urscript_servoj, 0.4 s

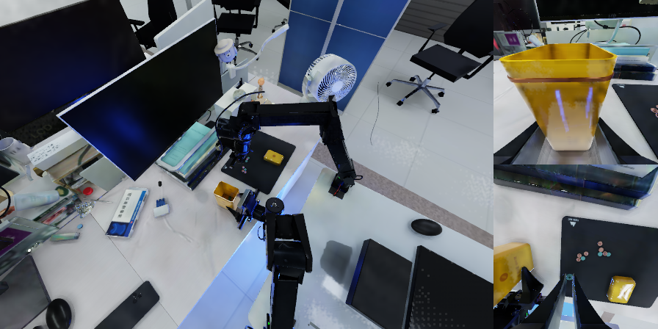R joints 26 122 115 -74 -1 18, 401 -99 105, 11 7 -99, 16 -99 -5, 10. L joints -59 127 44 71 -65 -12, 343 42 38, 98 12 -15, 12 -99 0, 58. Camera 153 222 735, 29 -44 -85, -83 -55 0
servoj([0.4566, 2.1238, 2.0143, -1.2889, -0.0150, 0.3122]) # right
rq_move(226) # right
servoj([-1.0211, 2.2185, 0.7609, 1.2457, -1.1258, -0.2029]) # left
rq_move(87) # left

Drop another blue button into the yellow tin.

servoj([0.6142, 2.0838, 2.0624, -1.2477, -0.0133, 0.2520]) # right
rq_move(253) # right
servoj([-1.0192, 2.2292, 0.7552, 1.2462, -1.1018, -0.1930]) # left
rq_move(204) # left
